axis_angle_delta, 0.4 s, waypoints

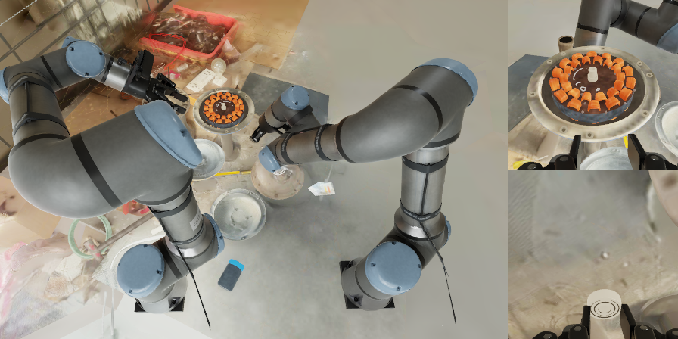R 533 22 44, 23 39 -89, -86 51 0, 30. L 471 243 281, 0 -79 -61, -100 -1 0, 45. Camera -181 44 973, 52 -2 -85, -1 -100 1

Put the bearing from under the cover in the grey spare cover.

right position: -12.4 -2.8 6.5; rotation: -0.70 0.32 0.64 4.7; gripper: 0.0
left position: 0.1 0.0 0.0; rotation: -0.58 -0.74 0.34 0.2; gripper: 4.5
